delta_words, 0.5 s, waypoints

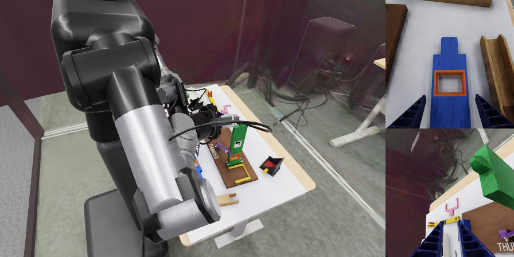R 114 589 617, 63 39 67, 18 77 -62, 21. L -14 789 585, 26 70 -66, -93 0 -37, 65. Camera 821, 0 72 69, 100 0 0

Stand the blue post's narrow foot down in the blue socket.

R right 0 close 1 L right 7 down 17 near 13 tipaway 0 open 1
